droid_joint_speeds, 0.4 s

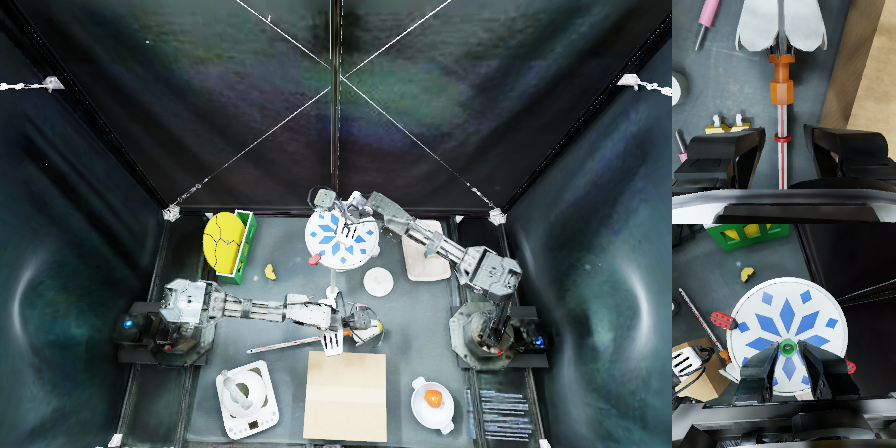R joints -32 16 -24 5 76 -12, 252 -22 259, 13 35 -93, 94 -34 1, 27. L joints -1 21 -4 1 65 -12, -8 5 100, 0 -11 -99, -99 -17 1, 31. Camera -204 -2 1250, 43 0 -90, 1 -100 1

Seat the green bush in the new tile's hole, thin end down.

[0.00, 0.00, 0.03, 0.00, -0.03, -0.01, 1.00, 0.00, 0.00, 0.00, 0.00, 0.00, 0.00, 0.52]
